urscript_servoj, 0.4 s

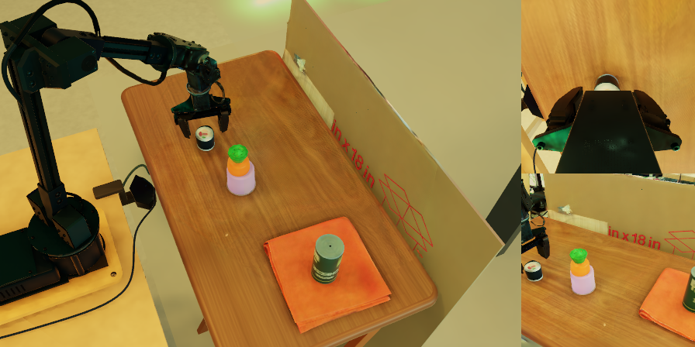R joints 26 7 28 -2 53 -52, 259 127 47, 1 0 -100, 98 -18 1, 51. Camera 87 -500 746, 25 56 -79, 91 -40 0
servoj([0.4581, 0.1168, 0.4945, -0.0265, 0.9326, -0.9161])
rq_move(3)

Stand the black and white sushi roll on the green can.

servoj([0.4532, 0.1787, 0.5311, -0.0320, 0.8436, -0.9094])
rq_move(1)
